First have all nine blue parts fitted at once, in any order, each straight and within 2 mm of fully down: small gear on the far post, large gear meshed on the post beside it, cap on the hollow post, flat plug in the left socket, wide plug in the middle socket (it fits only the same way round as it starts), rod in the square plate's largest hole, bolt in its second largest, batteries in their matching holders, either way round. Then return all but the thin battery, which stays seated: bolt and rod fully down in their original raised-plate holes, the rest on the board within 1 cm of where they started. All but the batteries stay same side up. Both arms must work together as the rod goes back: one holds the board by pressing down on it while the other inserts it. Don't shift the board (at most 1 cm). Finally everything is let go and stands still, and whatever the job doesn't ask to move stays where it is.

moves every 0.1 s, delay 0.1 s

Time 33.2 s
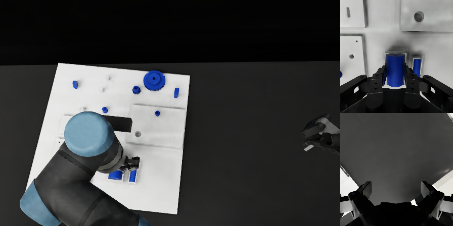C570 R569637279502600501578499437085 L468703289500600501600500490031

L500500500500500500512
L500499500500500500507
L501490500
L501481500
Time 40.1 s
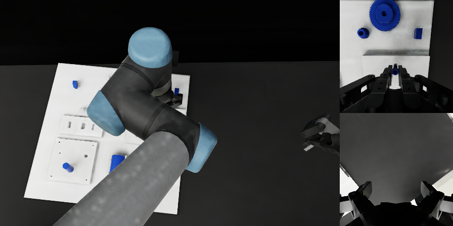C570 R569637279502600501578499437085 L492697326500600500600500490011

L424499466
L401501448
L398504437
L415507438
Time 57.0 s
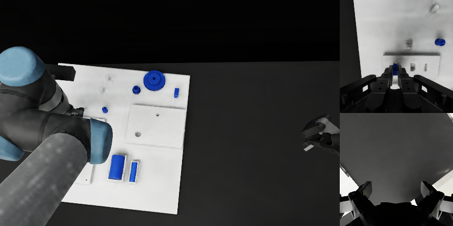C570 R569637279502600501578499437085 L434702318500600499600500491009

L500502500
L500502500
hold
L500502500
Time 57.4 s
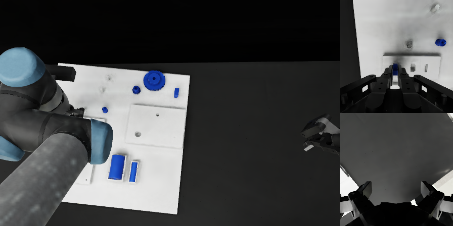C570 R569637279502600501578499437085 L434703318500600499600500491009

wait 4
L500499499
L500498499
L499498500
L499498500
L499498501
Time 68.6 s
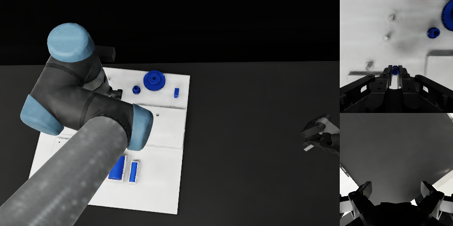C570 R569637279502600501578499437085 L456699329500600500600500491012

L443507501
L462506499
L487504498
L498503498
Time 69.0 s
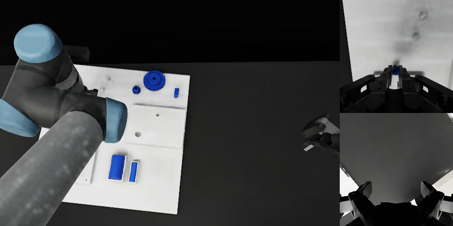C570 R569637279502600501578499437085 L442700330500600501600500490012

L499503498
L499503498
L499503498
L499502499
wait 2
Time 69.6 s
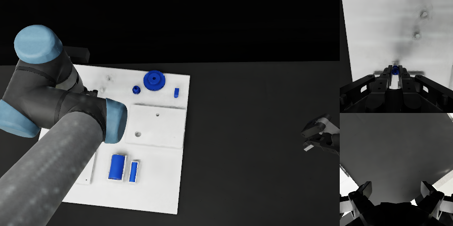C570 R569637279502600501578499437085 L441700329500600500600500491012

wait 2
L499501500
L499502500
L500503500
L500503500
L500503500
L500502500
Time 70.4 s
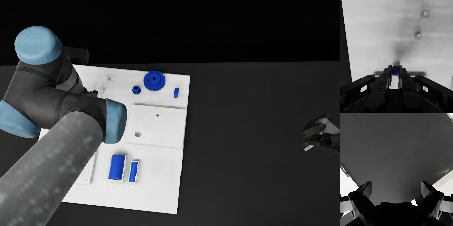C570 R569637279502600501578499437085 L441701329500600500600500491012

L501502500
L501502500
L500503499
L500502499
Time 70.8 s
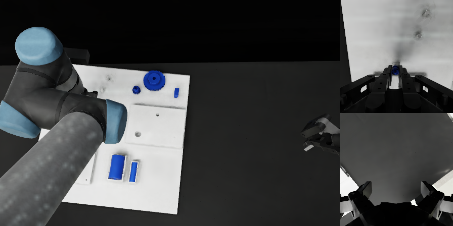C570 R569637279502600501578499437085 L441702329500600500600500491012

L501502500
hold
L501502500
hold
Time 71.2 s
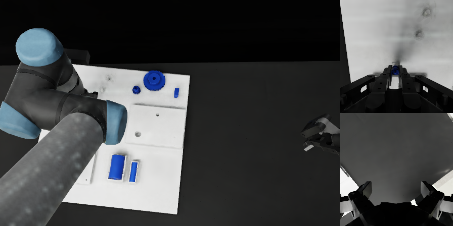C570 R569637279502600501578499437085 L441703329500600500600500491012

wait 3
L500501500
L500502500
hold
hold
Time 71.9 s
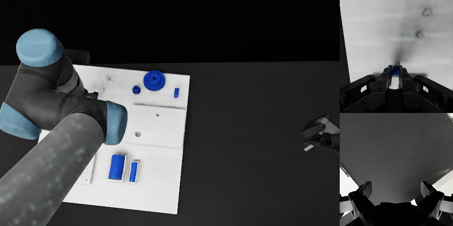C570 R569637279502600501578499437085 L441703329500600500600500491012

hold
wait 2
L500500500500500500514
L500500500500500500514
L500500500500500500514
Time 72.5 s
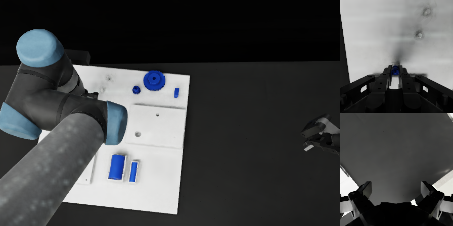C570 R569637279502600501578499437085 L441703329500600500600500491015

L500499500500500500507
L500488500
L500477500
L500479501
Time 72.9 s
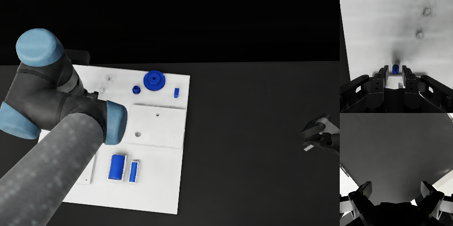C570 R569637279502600501578499437085 L441702329500600500600500491026

L501489502
L501497502
L501497502
L500497502
L500497501
L500498501
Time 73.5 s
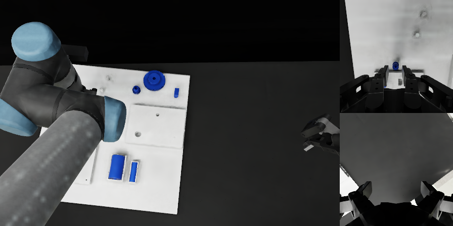C570 R569637279502600501578499437085 L441698329500600500600500491026

hold
hold
L517500507
L562500523500501500500
L619502536500503500500
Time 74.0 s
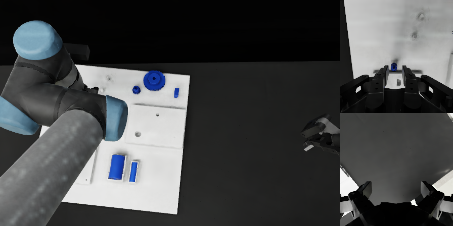C570 R569637279502600501578499437085 L445698331500600500600500491026

L658505534499503500500
L608506517
L596507505499502500500
L570506499
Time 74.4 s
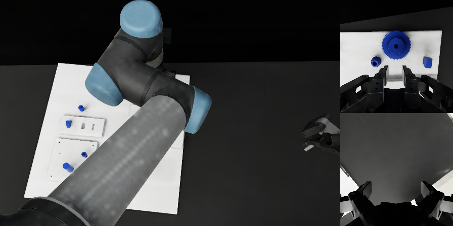C570 R569637279502600501578499437085 L491699342500600500599500488026

L558505499
L514503498
L500502499
L500502499
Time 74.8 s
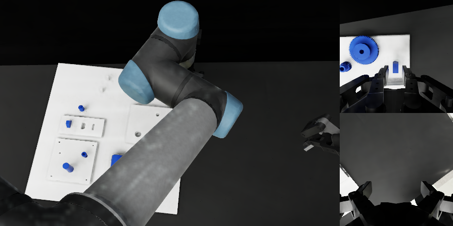C570 R569637279502600501578499437085 L505700342500600500599500486026

L500502499
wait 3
L500503500
L500505500
L500506500
L500506500
L500505500
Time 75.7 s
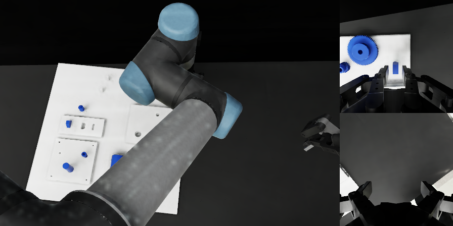C570 R569637279502600501578499437085 L505701342500600499599500486026

L500504500
L500504499
L500504499
L500504500
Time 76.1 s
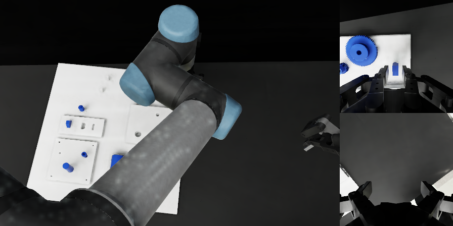C570 R569637279502600501578499437085 L505702342500600499599500486026

L500503500
L500503500
L500503500
L500503500
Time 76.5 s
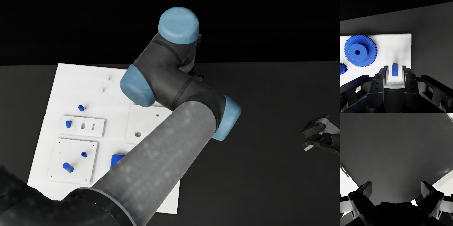C570 R569637279502600501578499437085 L505703341500600499599500486026

L500503500
L500503500
L500503500
L500502500
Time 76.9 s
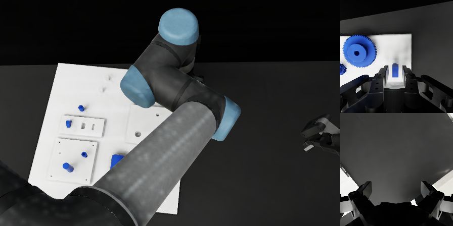C570 R569637279502600501578499437085 L505705341500600499599500486026

hold
hold
L500500500500500500474
L500499500500500500474
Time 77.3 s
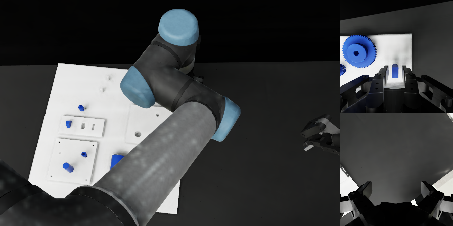C570 R569637279502600501578499437085 L505705342500600499599500486025

L500499500500500500475
L500499500500500500489
L500499500500500500489
L500499500500500500489
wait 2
L500488500
L500477501
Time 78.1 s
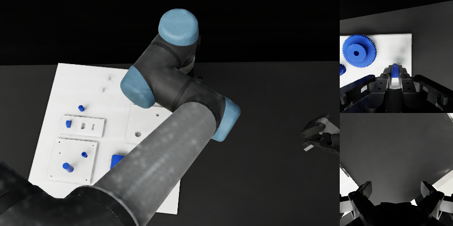C570 R569637279502600501578499437085 L505704341500600499599500486011

L501479501
L501490501
L501498501
L500498501
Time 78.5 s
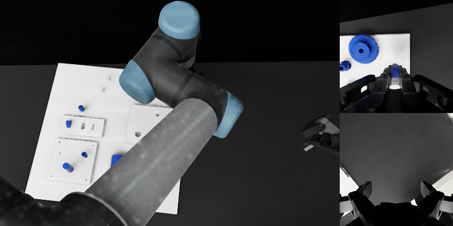C570 R569637279502600501578499437085 L505699341500600499599500486011

L500498501
L500498501
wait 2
L485499499
L446499492501499500490
L397500479501498500490
L364501462500497500490
L361504448
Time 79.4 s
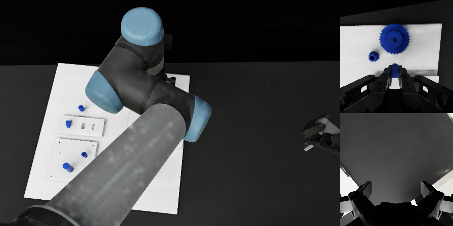C570 R569637279502600501578499437085 L482699336500600500599500488011

L383505444500498500490
L423505456
L465502478
L491501494
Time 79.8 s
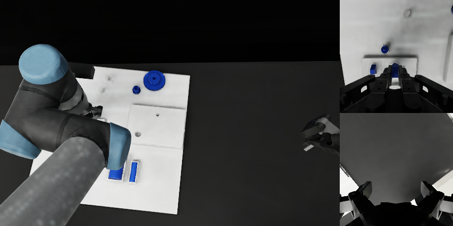C570 R569637279502600501578499437085 L443701318500600500599500490011

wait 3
L499502499
L499503499
L499504499
L500504499
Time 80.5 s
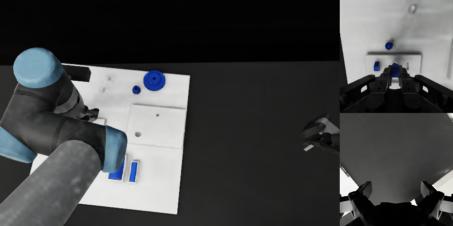C570 R569637279502600501578499437085 L443701318500600500599500490011

L500504499
L499504499
L499504499
L500504499
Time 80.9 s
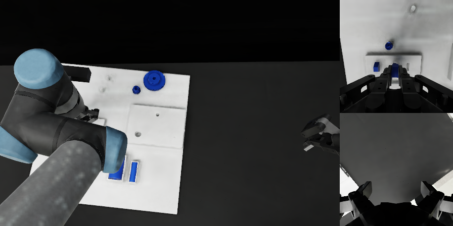C570 R569637279502600501578499437085 L443702318500600500599500490011

L500504499
L500504499
L500504499
L500504499
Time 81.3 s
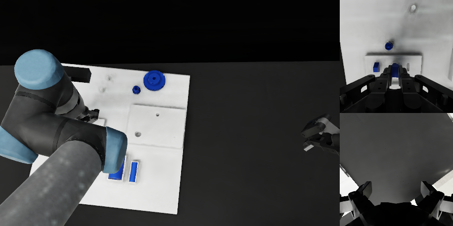C570 R569637279502600501578499437085 L443702318500600500599500490011

L500504499
L500504499
L500503499
L500503499
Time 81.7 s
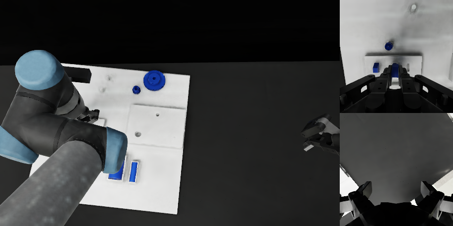C570 R569637279502600501578499437085 L443703318500600500599500490011

L500502499
L500502499
L500502498
L500502498
L500502499
L500500499
L500498498
L499498498
L500498498500499501490
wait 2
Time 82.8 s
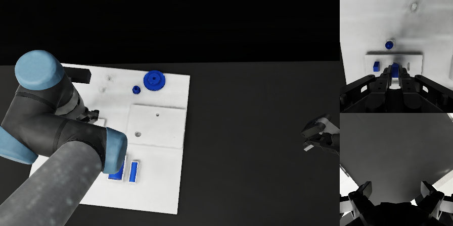C570 R569637279502600501578499437085 L443702317500600500600500491011

L500499500
hold
L500500501
hold
L500501501
hold
L500502500
L500502500
L500502500
L500502501
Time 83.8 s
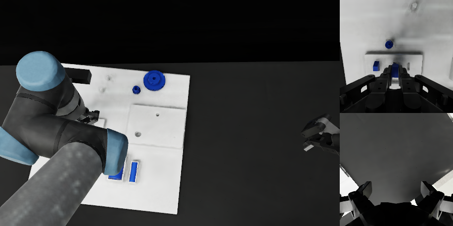C570 R569637279502600501578499437085 L443703317500600500600501491011

L500502501
L500502500
L500502499
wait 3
L500502499
L500502499
hold
hold
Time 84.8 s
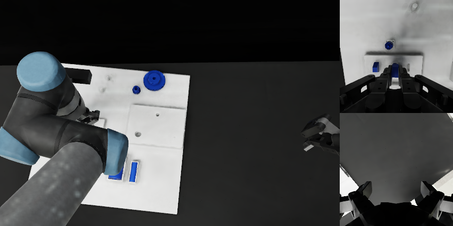C570 R569637279502600501578499437085 L443703317500600500600500491011

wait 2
L500502500
L500503499
L500504499
L500503499
L500503500
L500503500
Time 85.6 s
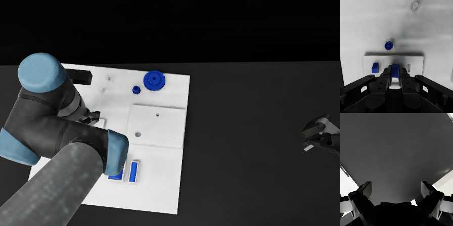C570 R569637279502600501578499437085 L443704317499600500600501491011

hold
hold
hold
hold
L500499500500500500514
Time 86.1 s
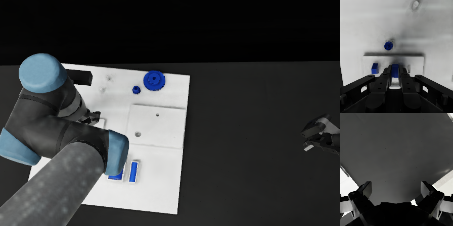C570 R569637279502600501578499437085 L443705317499600500600501491011

L500499500500500500514
L500499500500500500514
L500498500500500500506
L500491500
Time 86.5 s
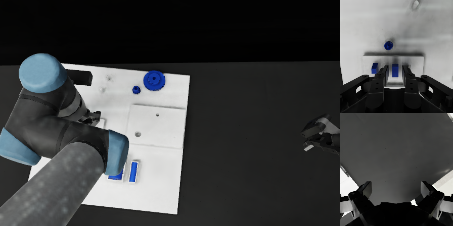C570 R569637279502600501578499437085 L443705317499600500600501491025

L500483500
L500482501501500500519
L500486502501500500519
L501492503501500500518
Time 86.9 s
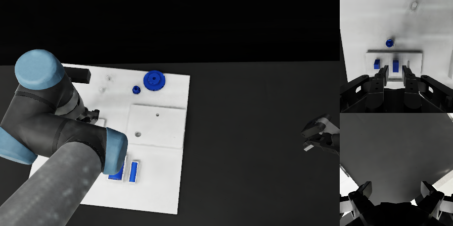C570 R569637279502600501578499437085 L443701316499600499600501491032

L501495502501500500506
L501497502
L500497502
L501497502
L501497502
L501498502
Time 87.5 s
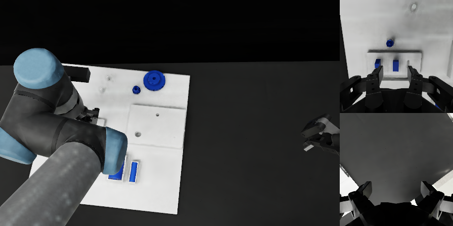C570 R569637279502600501578499437085 L443700316499600500600501491044

L500499502
hold
hold
L509499510
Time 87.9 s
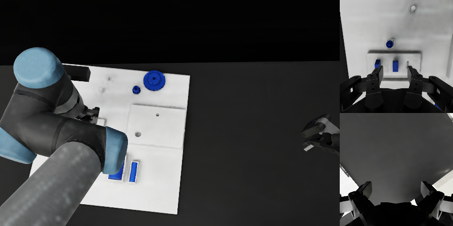C570 R569637279502600501578499437085 L443699317499600500600501491044

L533498534
L565499561
L593503576499500499500
L605508573
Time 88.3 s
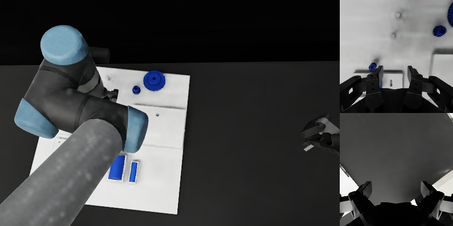C570 R569637279502600501578499437085 L458698332499600501600501491044

L598511558
L569510535
L532507514
L508504502
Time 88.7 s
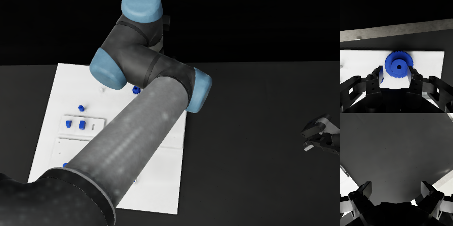C570 R569637279502600501578499437085 L490700353500600501600500491044

L500504498
L500504498
L500503499
L500503499
L500502499
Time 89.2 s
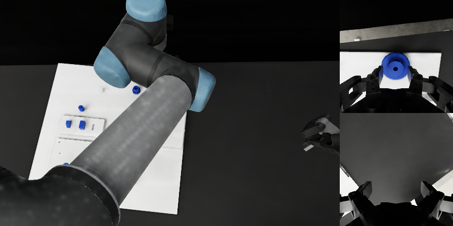C570 R569637279502600501578499437085 L490701352500600500600500491044

L500502499
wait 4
L500502500
L500503500
L500504499
L500504499
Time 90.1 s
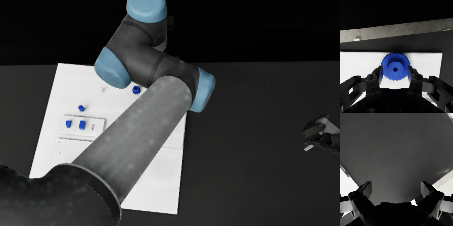C570 R569637279502600501578499437085 L490702352500600500600500491044

L500503500
L500502500
L500502500
L500502500
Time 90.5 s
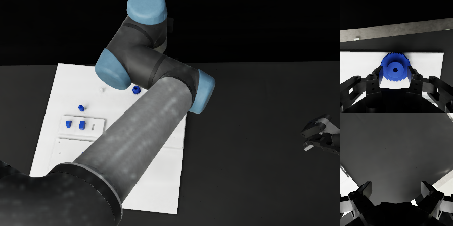C570 R569637279502600501578499437085 L490703352500600500600500491044

L500503501
L500503500
L500503500
L500502500
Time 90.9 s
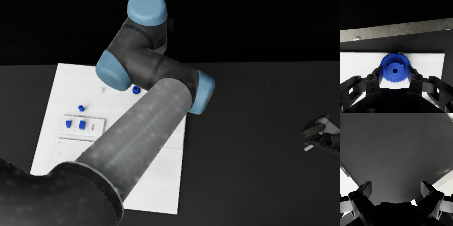C570 R569637279502600501578499437085 L490704352500600500600500491044

L500502501
L500503500
L500502500
hold
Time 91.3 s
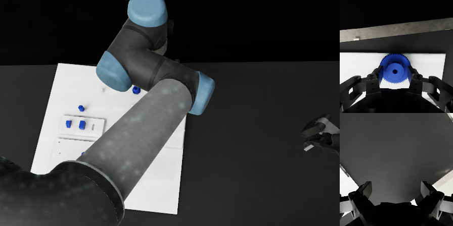C570 R569637279502600501578499437085 L490705352500600500600500491044

hold
L500499501500501500460
L500498501500501500460
L500498501500500500460
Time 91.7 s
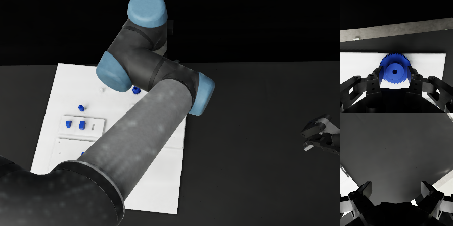C570 R569637279502600501578499437085 L490705352500600500600500490037

L500499500500500500469
L500499500500500500469
L500499500500500500469
hold
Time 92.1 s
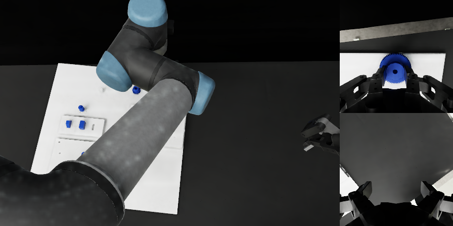C570 R569637279502600501578499437085 L490705352500600500600500490031

hold
L500483500
L500467500
L500471501
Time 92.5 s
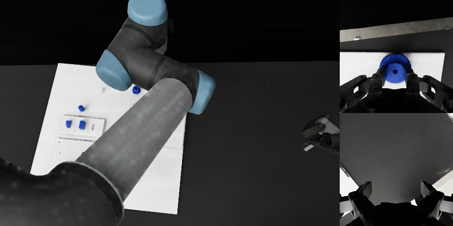C570 R569637279502600501578499437085 L490702352500600499600500490031

L500486501
L500498501
L500498501
L500498501
L500498501
L500498501
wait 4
L460501496
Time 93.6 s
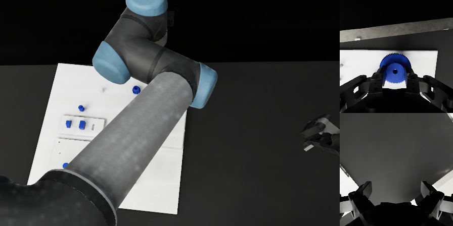C570 R569637279502600501578499437085 L490697352500600500600500490031

L390505481
L400505482
L413505478
L464503489
